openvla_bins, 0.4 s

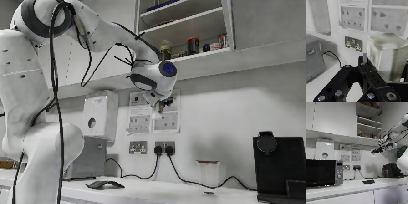R 23 18 1070, -10 41 91, 99 8 7, 48. Camera 130, 4 -96 27

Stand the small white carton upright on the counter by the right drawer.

133 164 118 128 128 128 22
